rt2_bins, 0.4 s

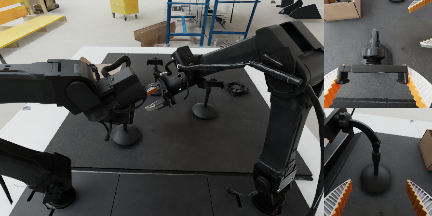R 283 57 176, -13 86 -49, 98 17 4, 73. L 189 142 206, 71 5 -70, -1 -100 -8, 73. Camera -207 -4 561, 76 2 -65, 2 -100 0

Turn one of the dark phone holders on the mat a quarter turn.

0 130 133 128 128 127 132 51 128 129 125 128 128 128 92
